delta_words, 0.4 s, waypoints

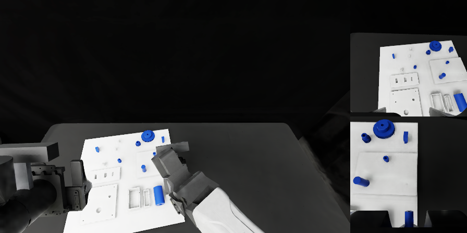R 7 552 171, -12 82 55, 98 1 21, 12. L -242 404 112, -3 68 73, 100 0 5, 74. Camera 621, 1 76 65, 100 -2 0

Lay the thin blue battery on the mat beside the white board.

R right 3 up 9 near 9 tipnear 1 close 12 L right 0
